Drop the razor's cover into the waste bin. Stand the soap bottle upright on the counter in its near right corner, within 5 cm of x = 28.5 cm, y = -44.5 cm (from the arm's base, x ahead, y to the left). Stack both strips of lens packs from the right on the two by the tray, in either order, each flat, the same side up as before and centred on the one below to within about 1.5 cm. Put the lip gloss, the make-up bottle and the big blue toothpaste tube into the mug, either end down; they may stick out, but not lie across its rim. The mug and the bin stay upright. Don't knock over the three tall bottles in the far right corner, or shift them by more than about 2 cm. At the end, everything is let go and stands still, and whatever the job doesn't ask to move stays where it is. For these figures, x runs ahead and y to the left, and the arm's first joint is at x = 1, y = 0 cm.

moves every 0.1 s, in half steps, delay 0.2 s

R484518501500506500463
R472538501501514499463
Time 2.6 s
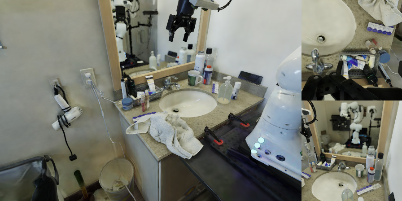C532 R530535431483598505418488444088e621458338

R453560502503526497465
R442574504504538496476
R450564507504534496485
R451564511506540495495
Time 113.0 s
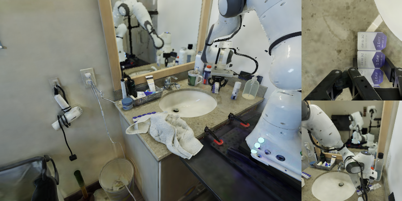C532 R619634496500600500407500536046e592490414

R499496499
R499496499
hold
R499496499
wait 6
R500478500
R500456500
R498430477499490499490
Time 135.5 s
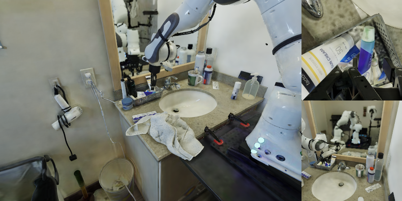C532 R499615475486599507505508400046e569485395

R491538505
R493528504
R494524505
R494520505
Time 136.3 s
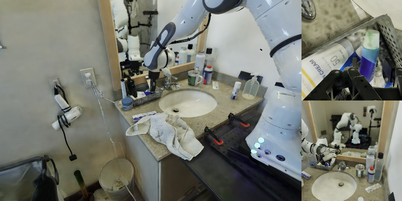C532 R498625476487599507505507400046e566491399

R494516503
R497510503
R497504503
hold
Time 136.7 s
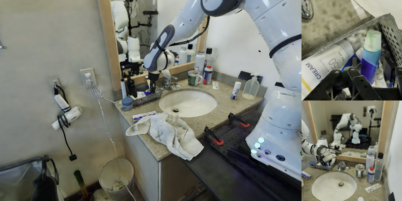C532 R497628476487599506505507400046e565493400

hold
hold
hold
hold
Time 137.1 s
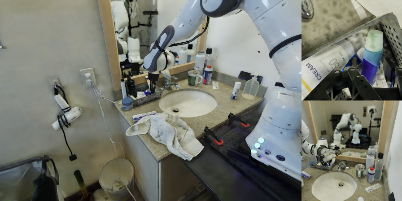C532 R497628476486599507505507400046e565493400

hold
R501500499499500501460
R501500499499500501460
R501500499499500501460
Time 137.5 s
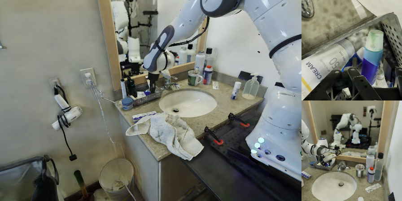C532 R497628476486599506506507400045e565493400

R503502497499500499467
R502502496499500499470
R502502496499500499470
R502502496499500499470
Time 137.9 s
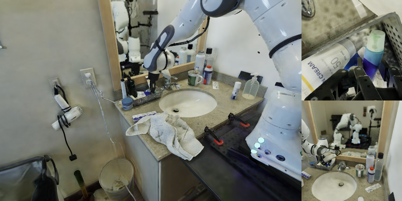C532 R497628476485599506506507400031e565493400

R502502496
R502502496
R503502497
R503502497
R503502497
R503502497
R503502497
R503502497
R503502497
R503502497
R503502497
R503502497
R503502497
R503502497
R503502497
R503502497
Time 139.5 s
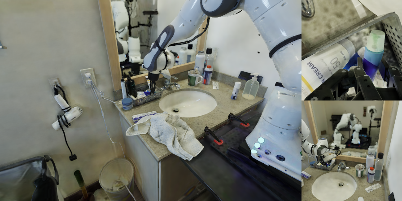C532 R497628476485599506506507400031e565493400

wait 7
R501478499
R501456499
R501426499
R500396503
R515366505506496495490
R534346502509490486490
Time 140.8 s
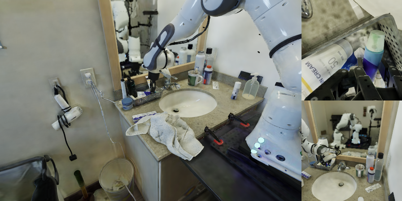C532 R497626475486599504506505400031e566492399

R567354497513482475490
R590370490513476467490
R606388486515472463490
R610400485515470460490
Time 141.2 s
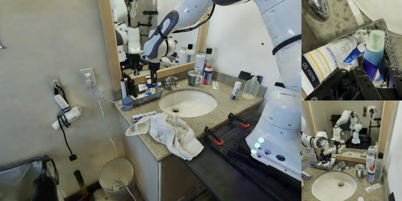C532 R502609477495600505514506401031e570484394

R610406485515470460490
R608408486516468461490
R600414492516468464490
R595418496516468467490
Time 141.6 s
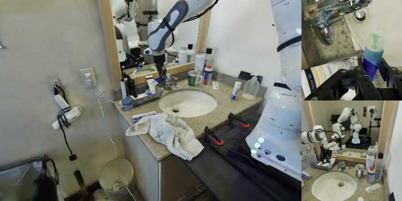C532 R518598476516598511531506405031e574476387

R574432496514474477490
R571436501514472477490
R575438506516470475490
R565444507514474480490
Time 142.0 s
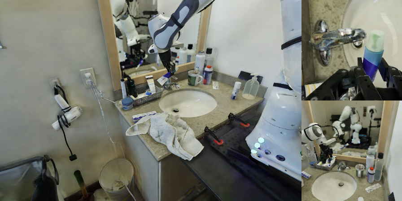C532 R532589477532592521544505410031e578471382

R566446511517472480490
R571446517518470478490
R561450515517474483490
R561454520518474484490
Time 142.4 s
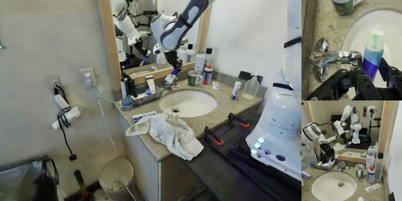C532 R544584480542585531555503417031e582468379

R559456527521472484490
R548460527521474487490
R545464532522472488490
R543464539525468489490
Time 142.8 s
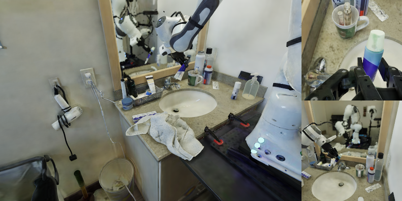C532 R556579485550575543565501424031e585466377

R533468534520472493490
R533470540523470493490
R533468546523468493490
R525472540522472494490
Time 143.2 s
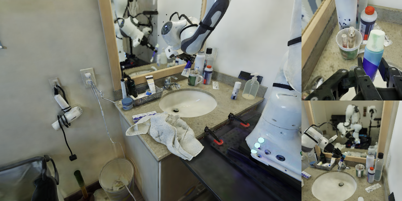C532 R566576493552564557574500432031e588465377

R526472544523470496490
R525472552523468496490
R519476548520472498490
R522478555520472495490
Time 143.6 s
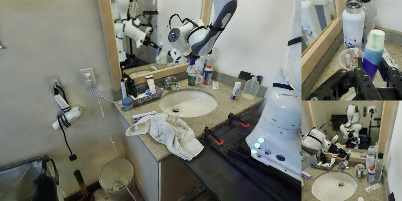C532 R573572501550551570582500442031e589465378

R522480561522470494490
R514488555520472495490
R514496555517472495490
R508500551516474497490
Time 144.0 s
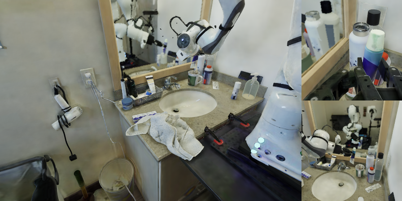C532 R580567511544537582588500453031e590465379

R504502550514476498490
R502504544510480499490
R497504535507484502490e500510521
R490512525503486503490e499510520
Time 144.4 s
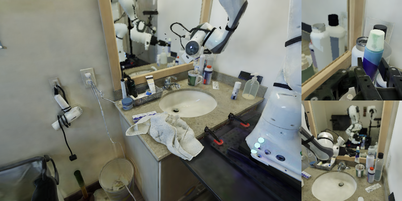C532 R584566518537526589593499462031e589466382

R486518518501490504490
R484522512501490504490
R482524510501492504490
R484524509501492504490
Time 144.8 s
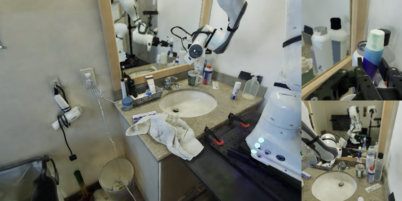C532 R586567521533522592594498466031e588468385

R485522510501492504490
R487518509501494504490
R485512508500494506490
R486506505500496506490
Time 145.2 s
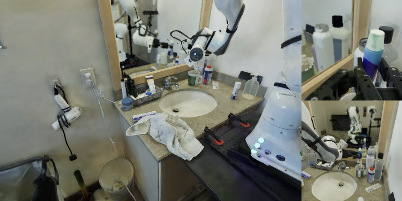C532 R586570522532521592595498468031e587470387

R484504503500494506490
R486502502500496506490
R486502502500496506490
R486502502500496506490
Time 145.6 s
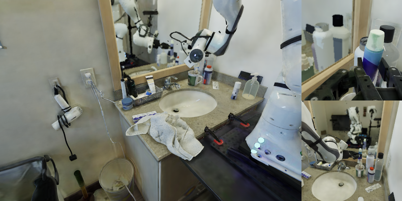C532 R586571523532521592595498468031e586470388

R486502502498496504490
R486504502498496504490
R486504502498496504490
R487504501498496504490
R487502501497496505490
R487502501498496507490
R487502501498496507490
R487502501497496505490
R487502501497496505490
R486504499497496505490
R486504499497496505490
R486504499497496505490
R486504499497496505490
R486504499497496505490
R487502501498496504490
R492502500498496504490
R494502500
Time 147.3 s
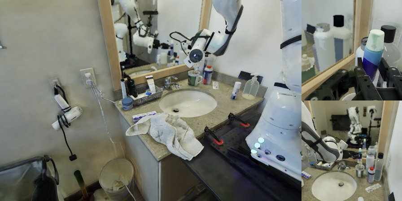C532 R585571523531521593595498468031e586470388

hold
hold
R506510497496498504490
R512520495493498504490
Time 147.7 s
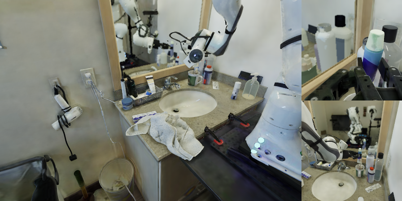C532 R585571523530521593595499469031e586470388

R513528496493498504490
R510536496494498503490
R504542496
R500546497
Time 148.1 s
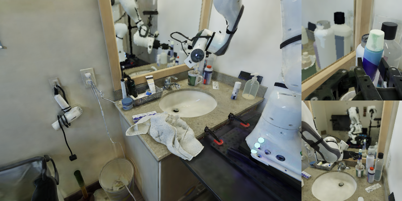C532 R586573523530523593595499470031e586471389

R497548497
R497546500
R498546504
R500546506
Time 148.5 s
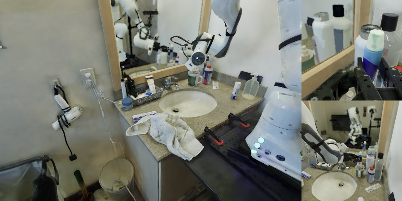C532 R587579522529525592595500470031e584473391

R500550508
R500554508
R498556510
R498556510
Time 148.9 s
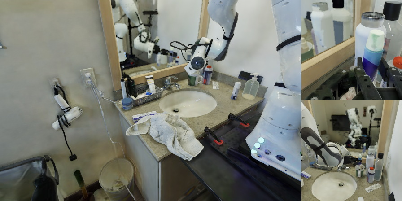C532 R586586522529527592596500470031e581476394

R497552511
R499546511
R499538511
R501522510
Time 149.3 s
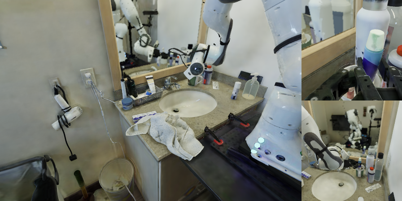C532 R586594522529527592595500470031e578481397

R500516508
R500514508
R501514507
R501516507
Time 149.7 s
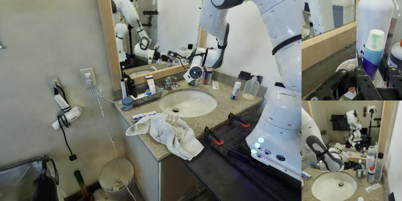C532 R586599522529527592595500470031e576484400

R501518507
R500516506
R500510506
R501502504
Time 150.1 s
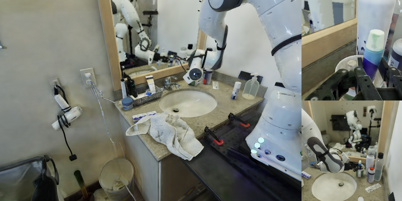C532 R586602523529527592595500470031e575486401

R501498504
R501496504
R503496503
R503496503
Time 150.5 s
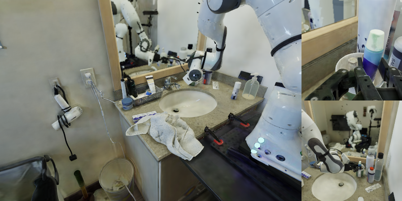C532 R586603523529527592596500470031e574487402

R503496503
R503496503
R503496503
R503498503
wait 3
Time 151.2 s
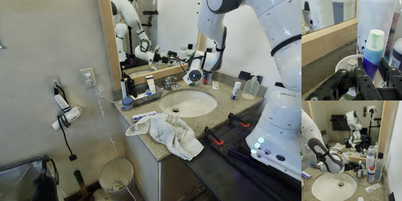C532 R586602523529525592596500470031e574487402

hold
hold
R500500500500500500522
R500500500500500500522
R500500500500500500522
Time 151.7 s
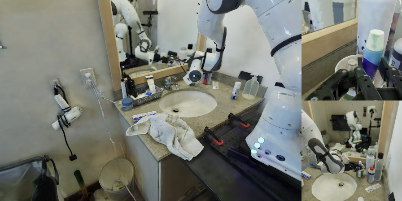C532 R586603523529525592596500470031e574487402

R500500500500500500515
R499502499500500500505
hold
hold
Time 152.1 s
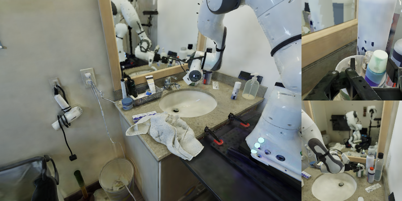C532 R586602524529525593596500470053e574487402

hold
hold
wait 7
R492488473500502500510
R485476447500502500510
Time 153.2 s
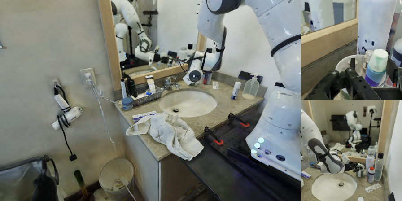C532 R586603523529525593596500471052e574487402

R481468431500502500508
R483458408496514504500
R489450395491528508500
R497452409490528506500
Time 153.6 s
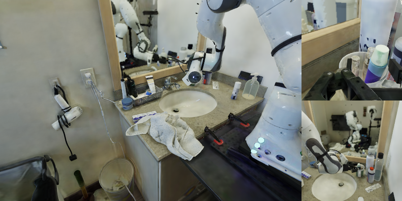C532 R583602520528524593596500471062e573486400

R503456417487534506500
R514462423483542508500
R520470429480550510500
R518474433478552512500
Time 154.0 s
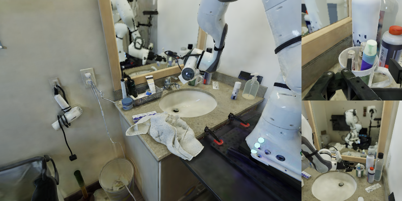C532 R581598509540529587590503457062e574480393

R516476440479550513500
R517476450481550514500
R521478457483550517500
R523480463485550519500
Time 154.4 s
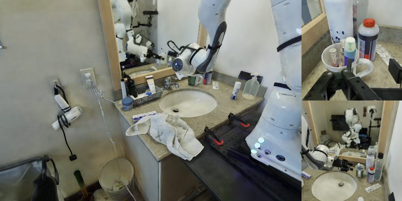C532 R584596501559539571576504435062e577476390

R527482470486550520500
R528484475487552522500
R530484479490552522500
R528484480492550524500
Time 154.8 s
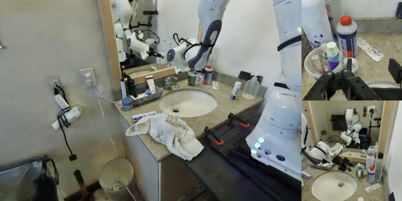C532 R588594496571548552556507417062e578475390

R526486485493550525500
R526488485493550525500
R526490487494550527500
R525490489494550527500
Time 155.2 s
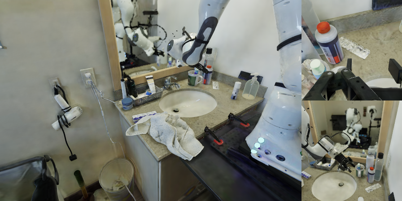C532 R594593494576557531531511405062e580475392

R525492491494550527500
R523492493494550527500
R521496497496548528500
R521498500497548527500
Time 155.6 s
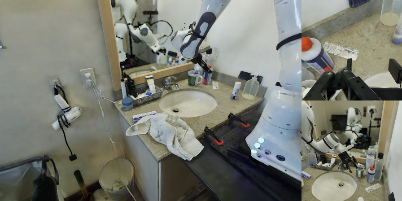C532 R600591492573567511503513401062e584475394

R521502503500548527500
R520504504501550526500
R517506507504550526500
R516506509506552524500
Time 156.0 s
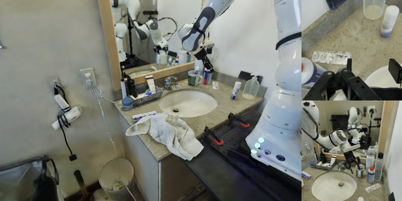C532 R605591492565576494476513404062e588476397

R515508511507552523500
R515510514509552522500
R513512515512552522500
R513514518513554521500
